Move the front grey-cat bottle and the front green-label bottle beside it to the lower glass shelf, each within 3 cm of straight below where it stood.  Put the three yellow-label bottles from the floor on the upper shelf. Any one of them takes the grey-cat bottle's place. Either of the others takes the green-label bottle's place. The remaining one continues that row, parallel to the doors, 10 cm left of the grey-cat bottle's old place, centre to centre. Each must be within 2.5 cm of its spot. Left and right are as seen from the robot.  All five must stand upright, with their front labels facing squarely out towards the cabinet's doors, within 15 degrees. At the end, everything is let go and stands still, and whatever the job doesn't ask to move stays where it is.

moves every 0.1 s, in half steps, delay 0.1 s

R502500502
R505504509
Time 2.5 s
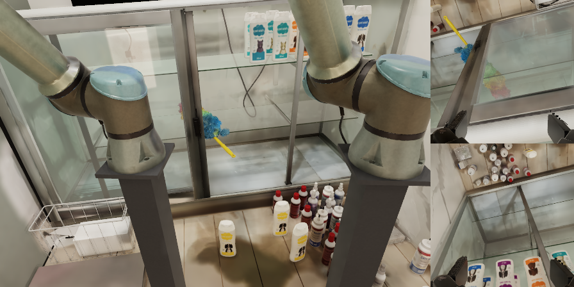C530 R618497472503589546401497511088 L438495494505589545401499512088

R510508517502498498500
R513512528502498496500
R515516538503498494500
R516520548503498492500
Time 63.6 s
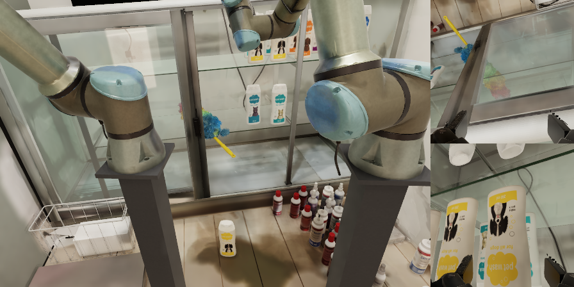C530 R535538538529545584405500533078 L438495494505589545401499512087

hold
R490512497
R466542486498496502500
R430590465498494504500
R397638440496490503500
R375680409494490503500
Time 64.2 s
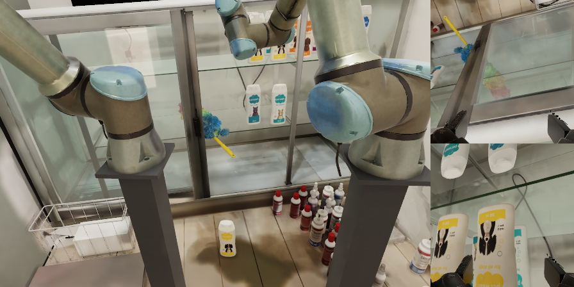C530 R528548535526547584405499530078 L438495494505589545401499512087

R363708376494488503500
R366730338494486503500
R416650386496490501500
R432654366496488499500
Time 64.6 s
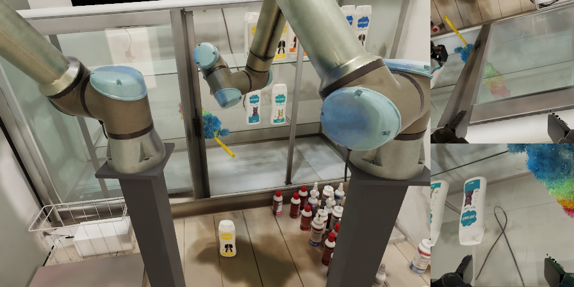C530 R504585512519550584403499523078 L438495494505589545401499512087

R441672331498488500500
R449654346498488500500
R476642340500488500500
R499646316500486498500
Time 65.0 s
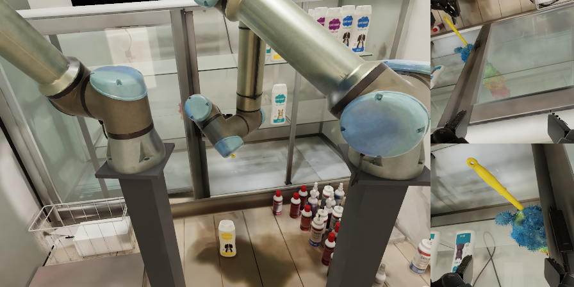C530 R494612486513551585401499516078 L438495494505589545401499512087

R503630337500488498500
R528610348502488498500
R549608341504486501500
R579634294504480499500
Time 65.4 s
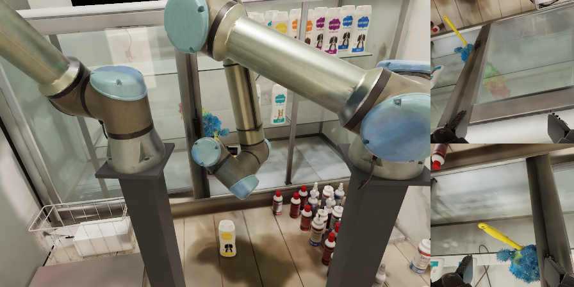C530 R496634456506551586400499508078 L438495494505589545401499512087

R594602331506482499500
R598576363506484499500
R590554397506486499500
R572534429504490499500
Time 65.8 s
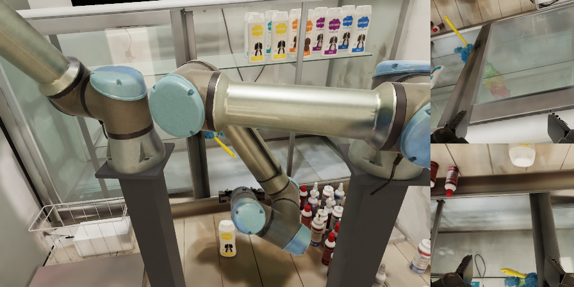C530 R512653426497547588400500496078 L438495494505589545401499512087

R546518459502492500500
R520508484
R504502497
hold
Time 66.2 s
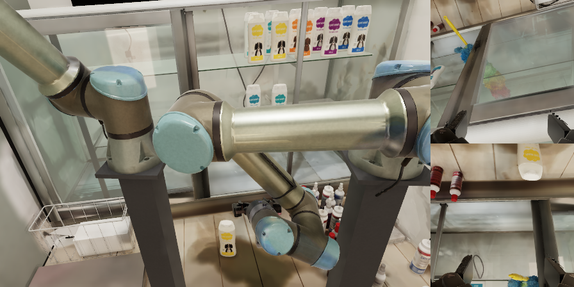C530 R520656419493546588400500492078 L438495494505589545401499512087

hold
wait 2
R498506502
R491526505500502500500
R483558510500504500500
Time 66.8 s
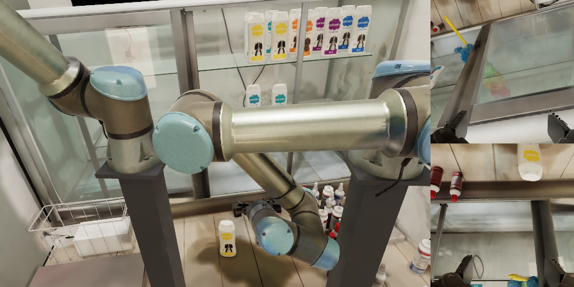C530 R519657419493546588400500492078 L438495494505589545401499512087

R474588515500506498500
R467610522500508498500
R460628525500510500500
R458640531500510500500
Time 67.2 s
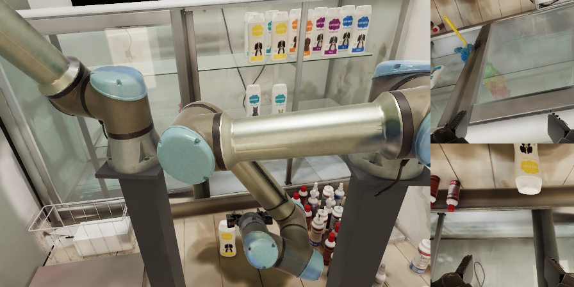C530 R514673422496546589400500496078 L438495494505589545401499512087

R455648533502510500500
R455650537502510500500
R457648537500512500500
R459640537500512500500
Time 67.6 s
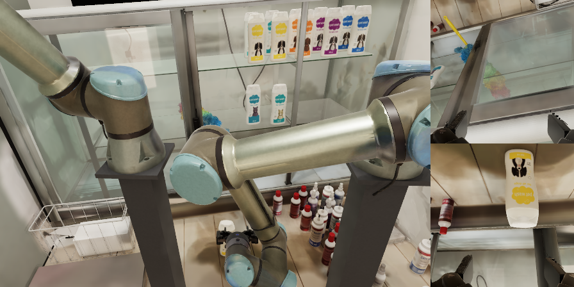C530 R505699428502546589400500502078 L438495494505589545401499512087

R463630536500510500500
R467616534500510500500
R474602533500508498500
R478586529500508498500
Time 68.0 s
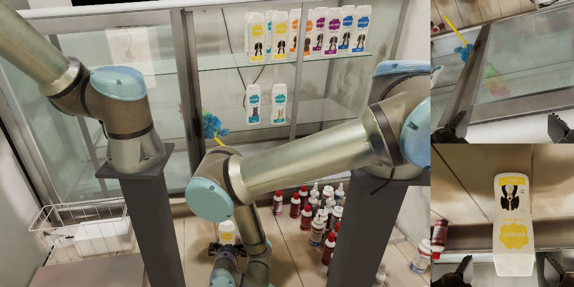C530 R498722434508546589400500509078 L438495494505589545401499512087

R485568524500506500500
R492548517500506500500
R497530510
R499514504
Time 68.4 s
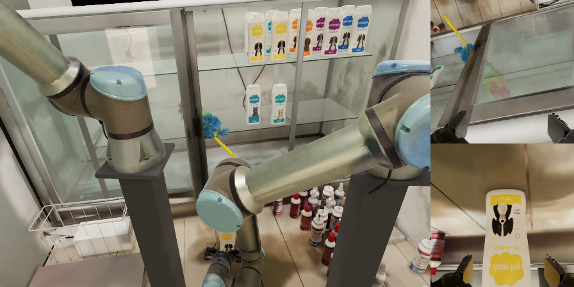C530 R495734439511546588401500512078 L438495494505589545401499512087

R502504502
hold
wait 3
R503508510500500500510
R503512521500500500510
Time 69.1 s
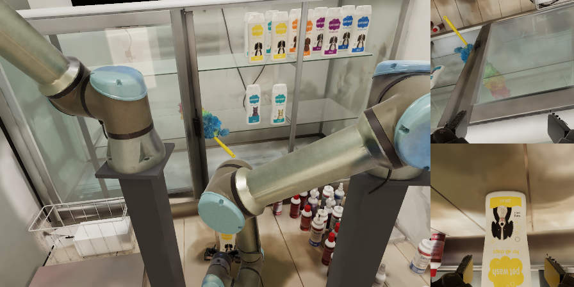C530 R495735439512545588401500513078 L438495494505589545401499512087

R504516529500500500509
R504516529
R505514525
R503514525
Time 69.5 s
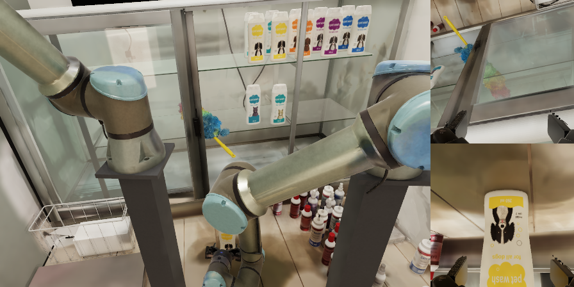C530 R496737444512545588401500513088 L438495494505589545401499512087

R503514525
R504516529
R504516529
R505514525
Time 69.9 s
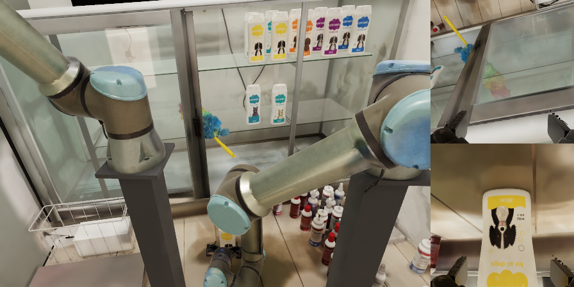C530 R496740449512545588401500513088 L438495494505589545401499512087

R503514525
R505514525
R502516529500502500500
R504516529
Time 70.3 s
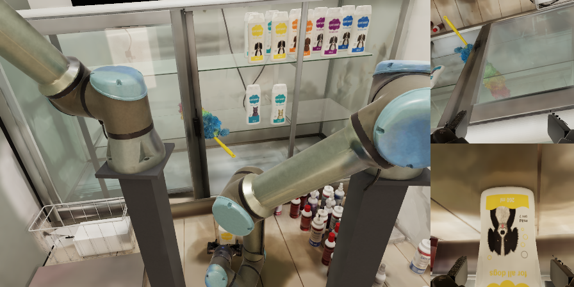C530 R497742453512545588401500513088 L438495494505589545401499512087

R503514525
R503512521
R502510516
R503506510500500500475
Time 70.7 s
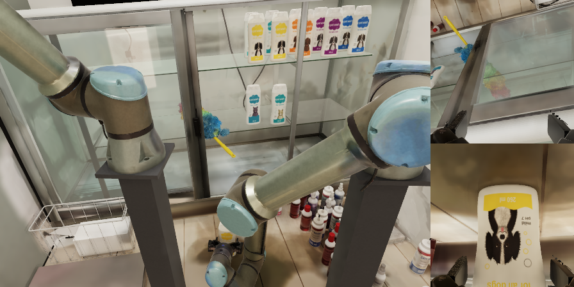C530 R497745458512545588401500514088 L438495494505589545401499512087

R501502504500500500475
R500500500500500500476
R498500500500500500491
R498498500500500500492
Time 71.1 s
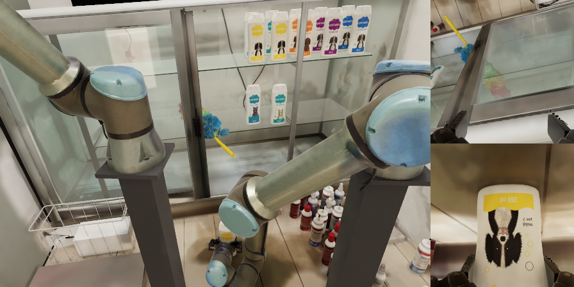C530 R498745459512545588401500514071 L438495494505589545401499512087

R500498500500500500492
R500494500
R498490502
R498478502
R498468502
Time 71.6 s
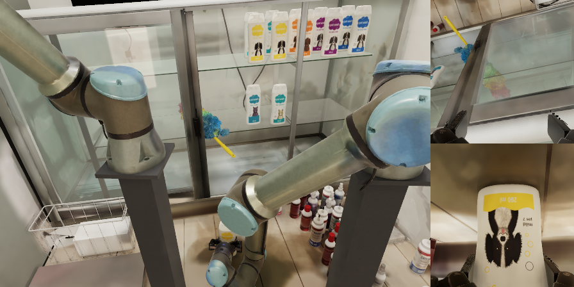C530 R498744459512545588401500514071 L438495494505589545401499512087

R498458500
R498452502
R498452502
R498456502
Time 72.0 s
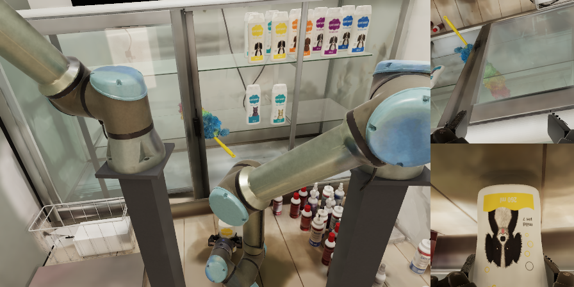C530 R498737459512545588401500514071 L438495494505589545401499512087

R498474502
R498488502
hold
hold
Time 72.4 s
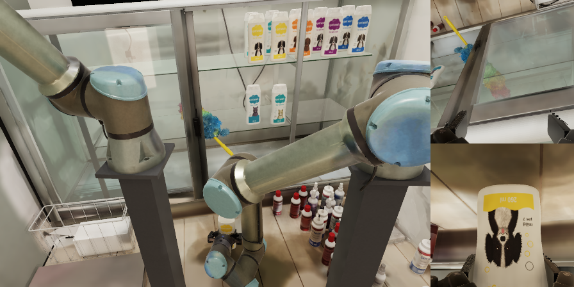C530 R498733459512545588401500514071 L438495494505589545401499512087

R496474503500494500490
R491450507500488500490
R484412512500478500490
R480392516500472500490
R480376518498468500490
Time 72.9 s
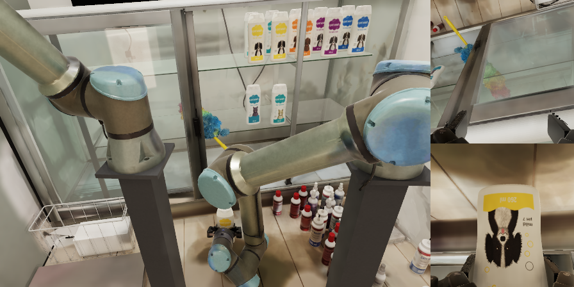C530 R496723460504545589400500505071 L438495494505589545401499512087

R480376518498466500490
R478376517498466500490
R478376517500466500490
R477374519500472500490
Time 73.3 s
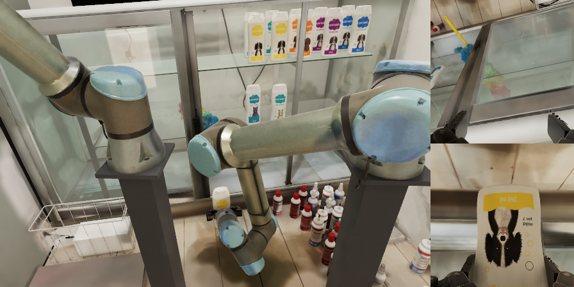C530 R492700463485546587401500483071 L438495494505589545401499512087

R481374520500476500490
R483374526500486500490
R484376530500492500490
R485378536500506500490
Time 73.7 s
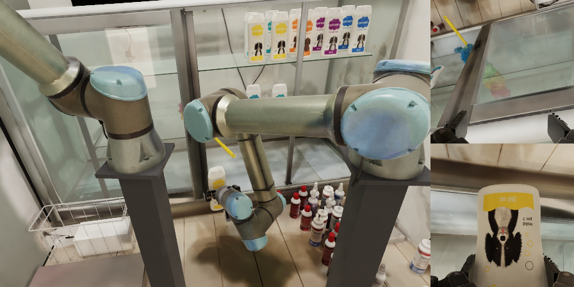C530 R489677467474546585405500470071 L438495494505589545401499512087

R489380541500514500490
R492382545500526500490
R492380545500528500490
R494380546500530500490
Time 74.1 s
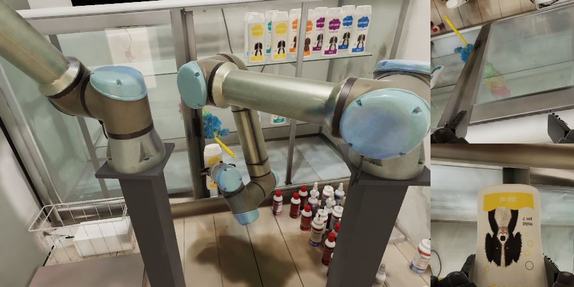C530 R487655475482546587402500480071 L438495494505589545401499512087

R496380548500528500490
R504384551500524500490
R508384551500520500490
R519388555500514500490
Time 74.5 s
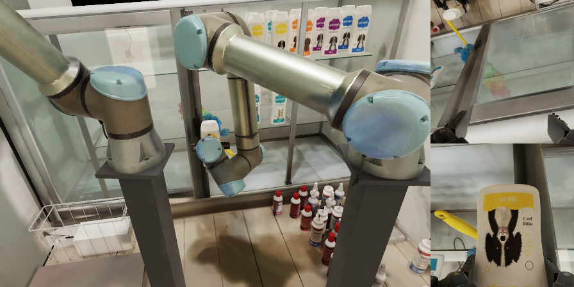C530 R486634484497546589400500497071 L438495494505589545401499512087

R525388558500508500490
R533392561
R535394561
R539396561502498500490
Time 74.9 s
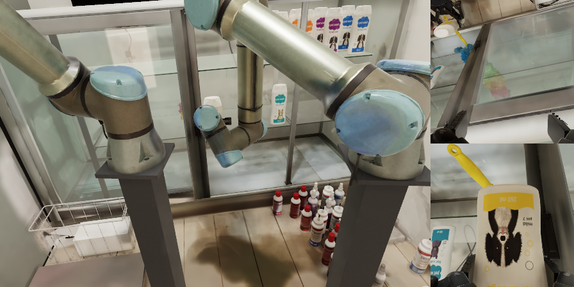C530 R491614494502546589400500502071 L438495494505589545401499512087

R539396561502496500490
R539394561
R539394561500496500490
R539394561
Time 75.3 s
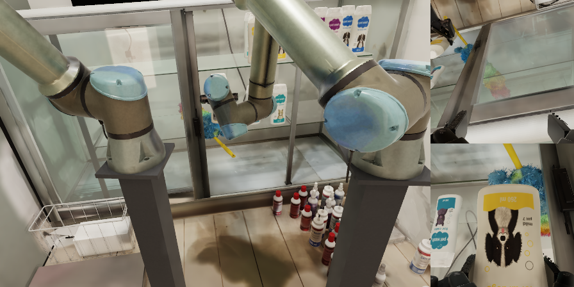C530 R498594506500545589400500500071 L438495494505589545401499512087

R539396561500496500490
R537394561500496500490
R539396561
R539394561500496500490
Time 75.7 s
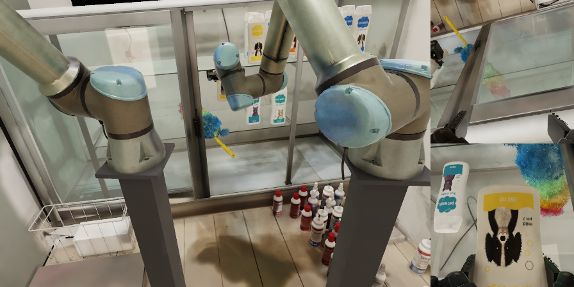C530 R505575517498545589400500497071 L438495494505589545401499512087

R539396561
R537396559500496500490
R535400559
R528418546500496500490
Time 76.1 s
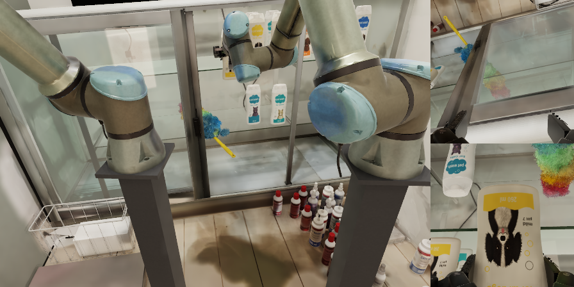C530 R512556528496546589400500496071 L438495494505589545401499512087

R521438537
R512470518
R505486509
hold
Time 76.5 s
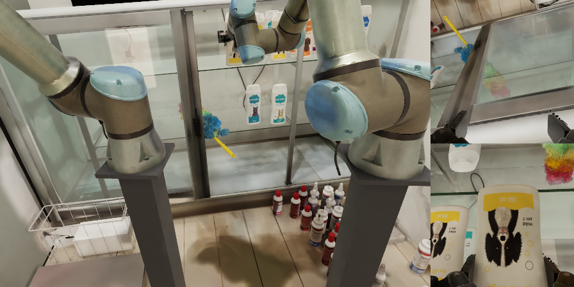C530 R515546534495545589400500494071 L438495494505589545401499512087

hold
R495504540
R491510614
R492516644
R498514593
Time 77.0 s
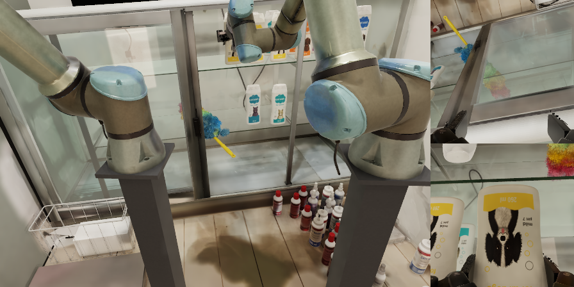C530 R514547546495545589400500494071 L438495494505589545401499512087

R499508526
hold
hold
hold
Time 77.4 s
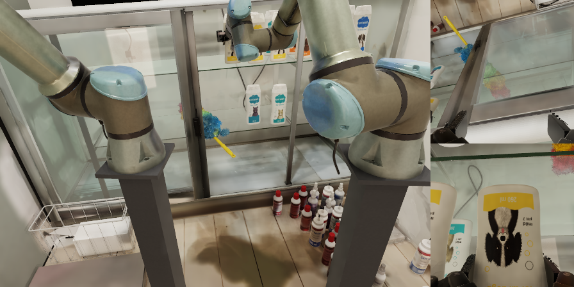C530 R514548553495546589400500494071 L438495494505589545401499512087

R500508500
R500514500
R500516500
R500512500
R500506500500498500514
R500504500500498500511
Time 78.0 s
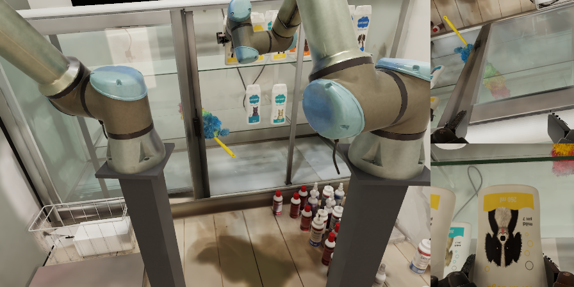C530 R514550553495545589400500494071 L438495494505589545401499512087

R500502500500500500511
hold
R502492482
R502482466
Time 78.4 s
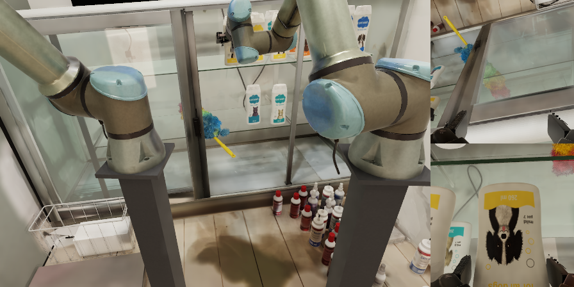C530 R514550553495545589400500494081 L438495494505589545401499512087

R503468446
R504462440
R504460436
R504460436
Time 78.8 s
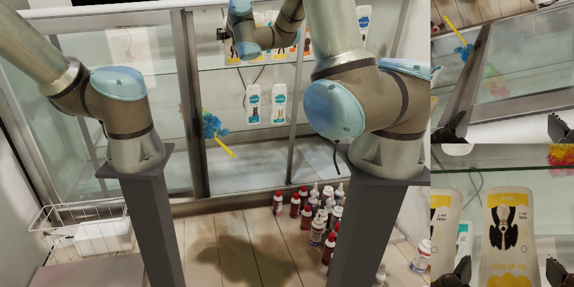C530 R515545544494545589400500494081 L438495494505589545401499512087

R504460438
R504460436
R503464446
R502470454
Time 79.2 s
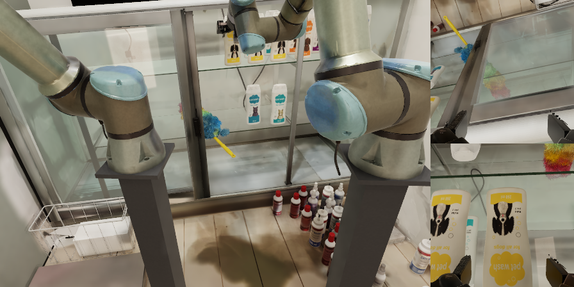C530 R515537533494545589400500494081 L438495494505589545401499512087

R501484474
R502494488
hold
hold
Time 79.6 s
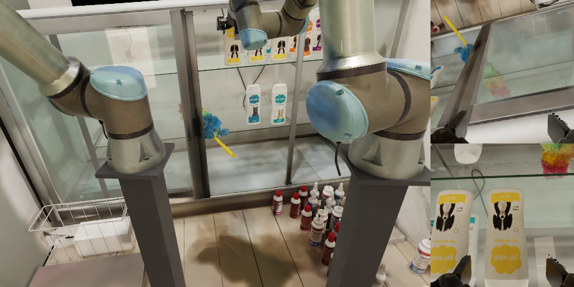C530 R516535528494545589400500494081 L438495494505589545401499512087

hold
hold
hold
hold
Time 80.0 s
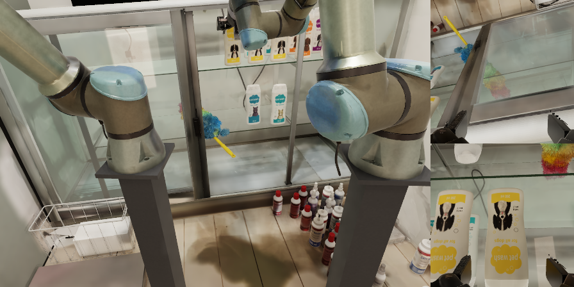C530 R516535528494545589400500494081 L438495494505589545401499512087

hold
hold
hold
hold
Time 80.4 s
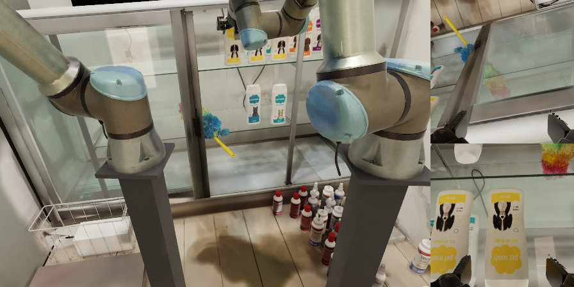C530 R516535528494545589400500494081 L438495494505589545401499512087

hold
hold
hold
hold
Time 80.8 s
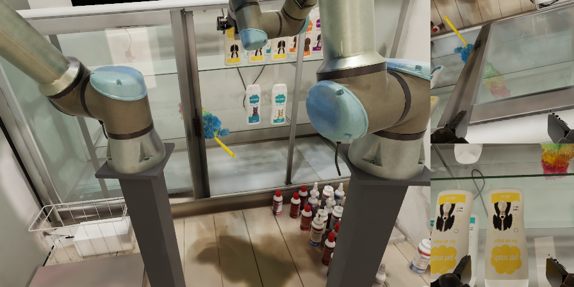C530 R516535528494545589400500494081 L438495494505589545401499512087

done
